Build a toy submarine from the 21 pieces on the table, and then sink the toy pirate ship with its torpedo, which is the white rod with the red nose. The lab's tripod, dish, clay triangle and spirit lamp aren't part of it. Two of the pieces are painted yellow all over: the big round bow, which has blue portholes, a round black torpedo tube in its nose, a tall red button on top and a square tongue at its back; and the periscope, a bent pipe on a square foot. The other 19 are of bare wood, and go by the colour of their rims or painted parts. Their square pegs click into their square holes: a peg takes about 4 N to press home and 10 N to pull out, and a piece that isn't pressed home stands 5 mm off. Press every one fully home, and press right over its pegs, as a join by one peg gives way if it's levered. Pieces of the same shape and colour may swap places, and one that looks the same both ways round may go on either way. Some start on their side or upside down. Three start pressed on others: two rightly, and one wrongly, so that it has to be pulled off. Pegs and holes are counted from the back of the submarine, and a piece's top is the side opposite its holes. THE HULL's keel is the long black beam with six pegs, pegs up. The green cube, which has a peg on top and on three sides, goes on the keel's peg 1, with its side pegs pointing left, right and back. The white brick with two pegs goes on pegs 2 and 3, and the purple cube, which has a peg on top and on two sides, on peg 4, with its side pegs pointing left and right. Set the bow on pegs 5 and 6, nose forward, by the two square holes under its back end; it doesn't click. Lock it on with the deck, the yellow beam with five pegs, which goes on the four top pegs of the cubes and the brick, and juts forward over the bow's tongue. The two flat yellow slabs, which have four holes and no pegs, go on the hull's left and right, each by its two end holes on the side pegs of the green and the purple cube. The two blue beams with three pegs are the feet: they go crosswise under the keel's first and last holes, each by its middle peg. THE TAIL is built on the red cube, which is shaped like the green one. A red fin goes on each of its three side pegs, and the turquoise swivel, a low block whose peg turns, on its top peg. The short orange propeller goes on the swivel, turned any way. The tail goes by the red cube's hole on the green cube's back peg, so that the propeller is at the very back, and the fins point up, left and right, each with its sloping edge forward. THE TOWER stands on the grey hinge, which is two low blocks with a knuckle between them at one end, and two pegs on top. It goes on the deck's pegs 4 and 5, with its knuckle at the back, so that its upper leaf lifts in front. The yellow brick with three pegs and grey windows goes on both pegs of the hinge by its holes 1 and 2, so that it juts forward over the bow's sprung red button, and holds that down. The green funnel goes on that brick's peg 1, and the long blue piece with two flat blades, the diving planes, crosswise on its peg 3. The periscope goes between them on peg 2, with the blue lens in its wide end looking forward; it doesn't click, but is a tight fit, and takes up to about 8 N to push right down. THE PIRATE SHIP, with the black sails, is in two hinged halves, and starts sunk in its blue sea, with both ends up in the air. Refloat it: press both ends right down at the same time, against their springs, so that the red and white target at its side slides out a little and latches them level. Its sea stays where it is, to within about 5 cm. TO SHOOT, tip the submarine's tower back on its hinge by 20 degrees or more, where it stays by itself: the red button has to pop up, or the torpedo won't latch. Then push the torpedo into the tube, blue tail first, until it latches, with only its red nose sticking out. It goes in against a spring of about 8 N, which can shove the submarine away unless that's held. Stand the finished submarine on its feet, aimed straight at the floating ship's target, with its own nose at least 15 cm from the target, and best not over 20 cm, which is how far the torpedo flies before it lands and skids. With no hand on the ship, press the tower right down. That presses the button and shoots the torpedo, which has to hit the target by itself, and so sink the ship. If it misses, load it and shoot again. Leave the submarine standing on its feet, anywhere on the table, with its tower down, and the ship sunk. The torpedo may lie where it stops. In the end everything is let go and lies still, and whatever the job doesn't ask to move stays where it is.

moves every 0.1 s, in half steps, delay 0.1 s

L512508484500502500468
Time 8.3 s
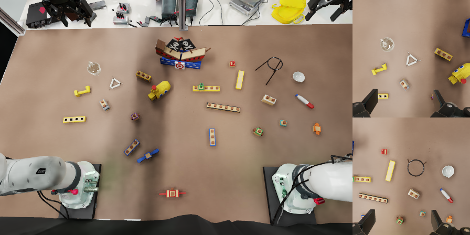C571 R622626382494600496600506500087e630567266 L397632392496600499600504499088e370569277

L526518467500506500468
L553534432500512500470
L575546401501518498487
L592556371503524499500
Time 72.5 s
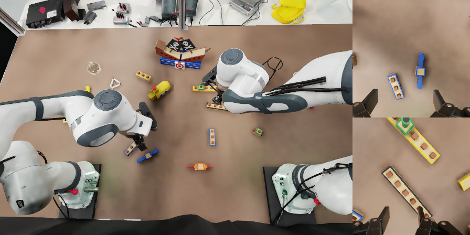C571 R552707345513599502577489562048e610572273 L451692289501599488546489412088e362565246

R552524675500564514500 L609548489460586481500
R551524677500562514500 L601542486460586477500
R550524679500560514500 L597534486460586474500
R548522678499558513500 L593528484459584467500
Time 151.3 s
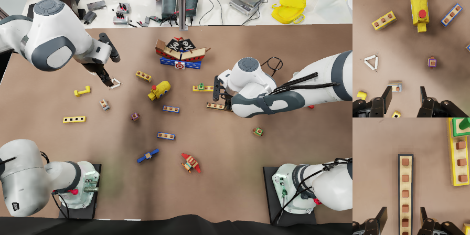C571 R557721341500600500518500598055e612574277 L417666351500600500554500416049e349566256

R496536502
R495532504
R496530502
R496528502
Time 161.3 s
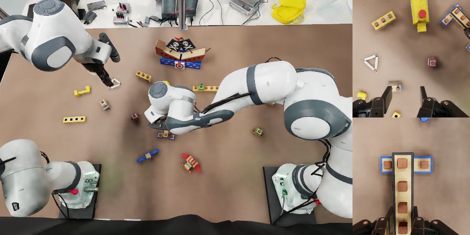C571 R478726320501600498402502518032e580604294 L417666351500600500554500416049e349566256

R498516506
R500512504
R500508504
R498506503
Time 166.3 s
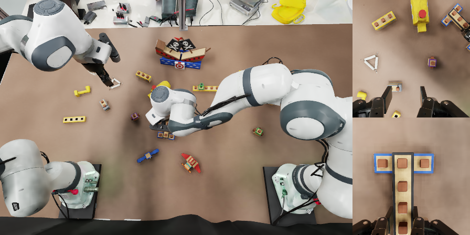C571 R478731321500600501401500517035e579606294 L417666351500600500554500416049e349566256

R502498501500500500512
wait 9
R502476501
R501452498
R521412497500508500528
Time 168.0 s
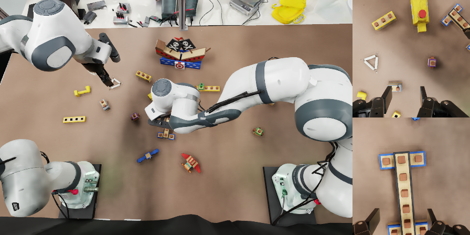C571 R481718322498600502405497530077e585597291 L417666351500600500554500416049e349566256

R674470466487598501500
R662486466487602501500
R647490466487604501500
R633488471488604500500
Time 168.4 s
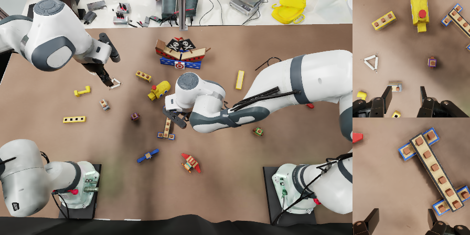C571 R504714320497600497430501571078e597583284 L417666351500600500554500416049e349566256

R620486475490606501500
R614484478491606499500
R610484480491606499500
R607482481489604498500
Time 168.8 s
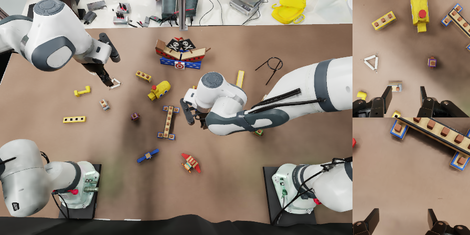C571 R522714317496600493476506597078e605575276 L417666351500600500554500416049e349566256

R606482482489604498500
R602482485488604497500
R602482485488604497500
R600482485488604497500
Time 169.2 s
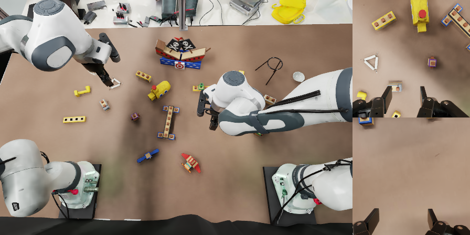C571 R537714315494599489529512595078e611570268 L417666351500600500554500416049e349566256

R600482485489604495500
R600482485487604494500
R600482485487604494500
R600482485485604493500
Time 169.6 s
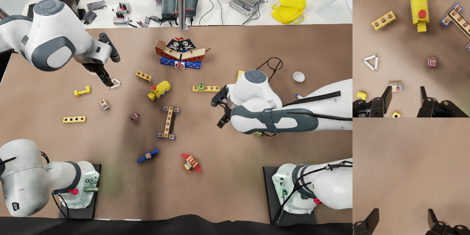C571 R553714313492599486573515566078e615567260 L417666351500600500554500416049e349566256

R602482485485602493500
R606482482484602492500
R608480479482602491500
R614478478480602490500
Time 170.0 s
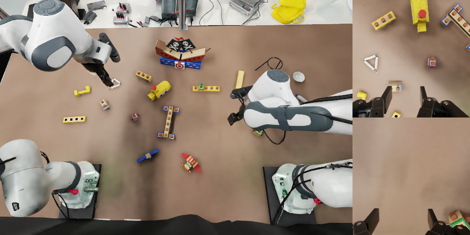C571 R570714313490598484597513519078e620565252 L417666351500600500554500416049e349566256

R617478477480600490500
R617480477482592491500
R614482478483586494500
R598492480486570496500
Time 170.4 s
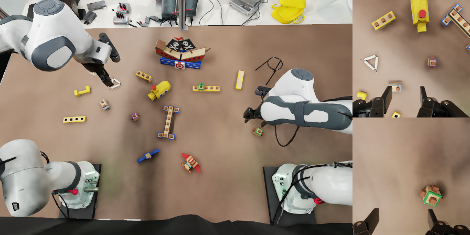C571 R589714310490598481595504469078e623565245 L417666351500600500554500416049e349566256

R585500483489556498500
R550512489493534500500
R521520492496520502500
R500514500499510502500
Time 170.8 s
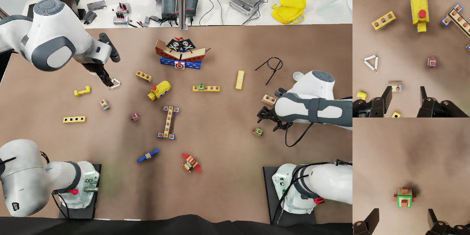C571 R603716308487597479584499446078e624565242 L417666351500600500554500416049e349566256

R488510504501506503500
R484506506
R483502508
R482502505
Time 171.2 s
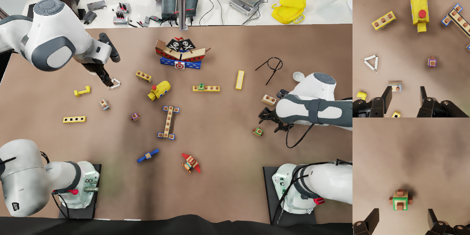C571 R605717307488597479583498444078e624565242 L417666351500600500554500416049e349566256

R482502505
R482502505
R484502506
R487500506
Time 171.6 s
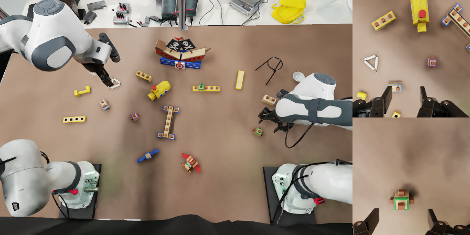C571 R604718307486597479582499442078e624565243 L417666351500600500554500416049e349566256

R490498505
R495498504
hold
hold
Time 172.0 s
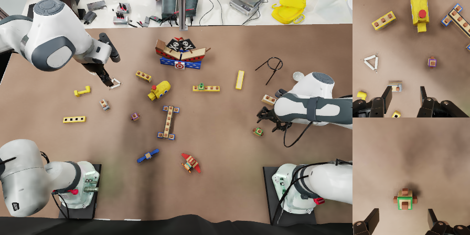C571 R603718308486597479581500442078e624565244 L417666351500600500554500416049e349566256

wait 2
R500512496
R497524493
R496534491
R496544488
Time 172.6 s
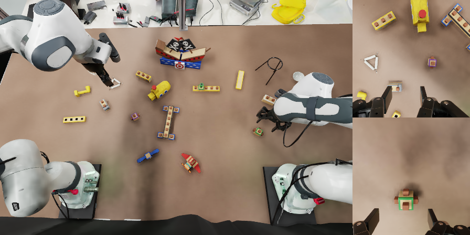C571 R602719308485597479582500442078e624565246 L417666351500600500554500416049e349566256

R496546483
R496546483
R498542485
R500538486
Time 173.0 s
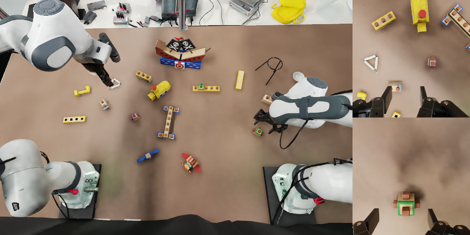C571 R601724307485597479582500442078e624565253 L417666351500600500554500416049e349566256

R499534487
R500532488
R499528490
R498526492
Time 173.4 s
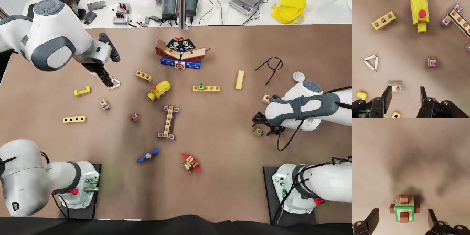C571 R600729306485597479582500442078e623566259 L417666351500600500554500416049e349566256

R500518493
R499516494
R498516496
R497516498
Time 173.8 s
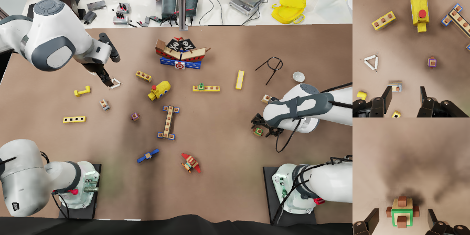C571 R600732304485597479582500442078e622567264 L417666351500600500554500416049e349566256

R497516498
R497514498
R498510499
R498506499
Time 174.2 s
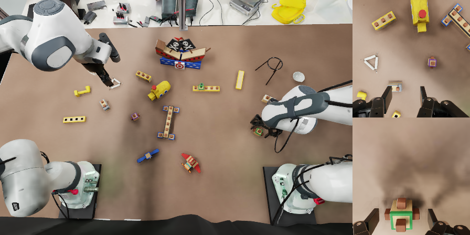C571 R600734304485597479582500442078e622568266 L417666351500600500554500416049e349566256

hold
hold
hold
R499500502502498501460
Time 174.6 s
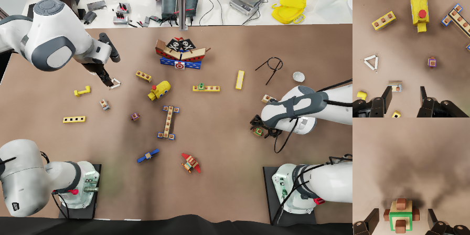C571 R600735304485597479582500442078e621568267 L417666351500600500554500416049e349566256

R499500502502498501460
R500502500500498500460
R500502500500500500460
R500502500500500500460
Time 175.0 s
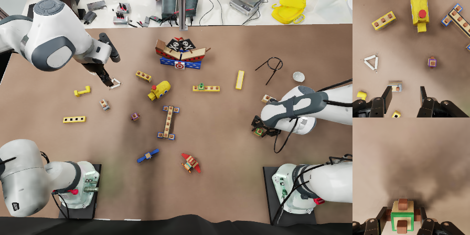C571 R600735304485597479582500443054e621568267 L417666351500600500554500416049e349566256

R500500500500500500460
R500500500500500500460
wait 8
R500478500
R500454500
R469424499503484502490
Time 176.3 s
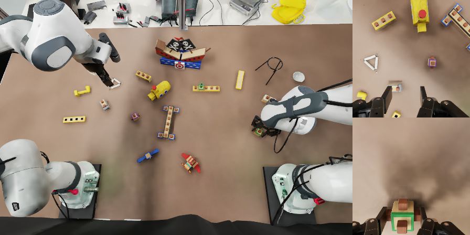C571 R600735304485597479582501443054e621568266 L417666351500600500554500416049e349566256

R437394498510470504490
R401396496518442505490
R378408491525422506490
R377434485529408507490
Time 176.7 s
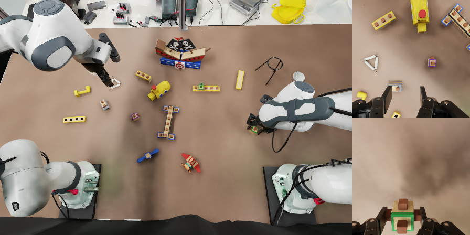C571 R588725305484597481590506458054e621566256 L417666351500600500554500416049e349566256

R383456487527402506490
R396470493526400504490
R402478504527400503490
R405482508525400502490
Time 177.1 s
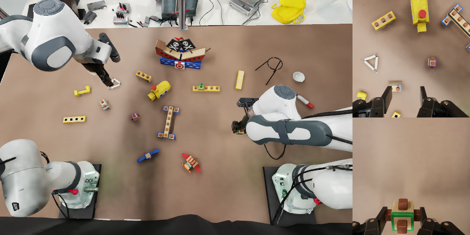C571 R570719302487598487599513501054e619565247 L417666351500600500554500416049e349566256

R405488508523400501490
R405490508520400499490
R405492508521400497490
R404494510519400496490
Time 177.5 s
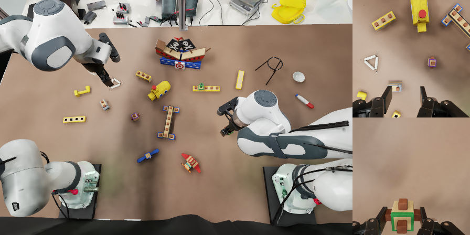C571 R553716302491599495581510557054e617566249 L417666351500600500554500416049e349566256

R404494510519398496490
R405492511519398493490
R407492512518400490490
R407492512518400487490
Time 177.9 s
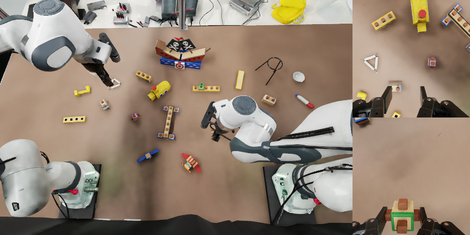C571 R537714301493600502541501591054e612567256 L417666351500600500554500416049e349566256

R409492513517400485490
R408490515516400482490
R408488517517400480490
R406488521517400477490
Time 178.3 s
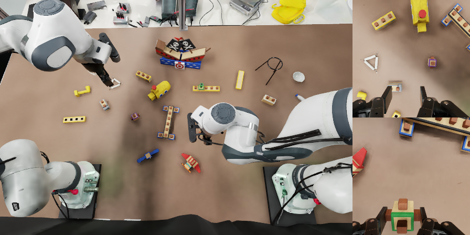C571 R522713299495600508489492599054e607570263 L417666351500600500554500416049e349566256

R402488523518402476490
R398486525519402474490
R392486528517402473490
R384486530517404473490
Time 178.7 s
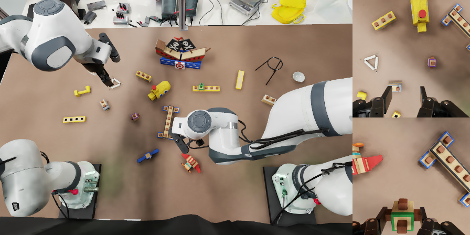C571 R506711298498599513440488579054e600575270 L417666351500600500554500416049e349566256

R377484533518406471490
R373488535517414473490
R370492536517422473490
R389510540514442478490
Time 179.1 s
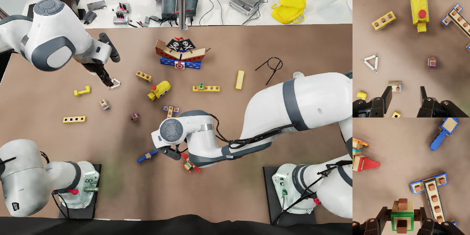C571 R488710296501598518409494540054e589583277 L417666351500600500554500416049e349566256

R407526542514458483490
R444536547512478489490
R474540552513490491490
R494522553512496493490
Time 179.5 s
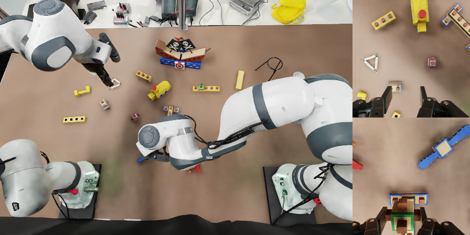C571 R474715295503598519402499518054e579593281 L417666351500600500554500416049e349566256

R503500554513498494490
R505482551514500497490
R504474550514500497490
R508474548514500497490
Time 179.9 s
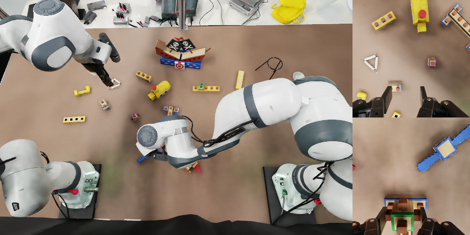C571 R473719296504598519401500517054e576597282 L417666351500600500554500416049e349566256

R509476546514500497490
R510480540512502496490
R511484528508502498490
R509488515506502499490
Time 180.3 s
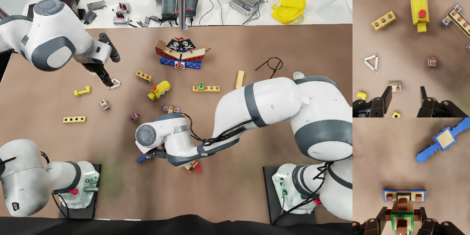C571 R473717300505597523401501516054e576597282 L417666351500600500554500416049e349566256

R506492506
R506496499
R505500496
R505502496
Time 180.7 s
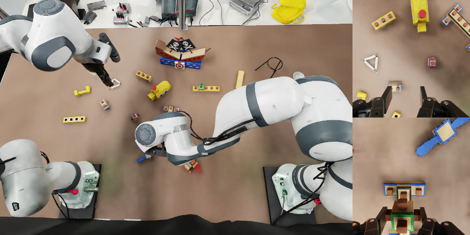C571 R474716302505597525401501517054e577597282 L417666351500600500554500416049e349566256

R505502496
R505502496
R502500497
hold
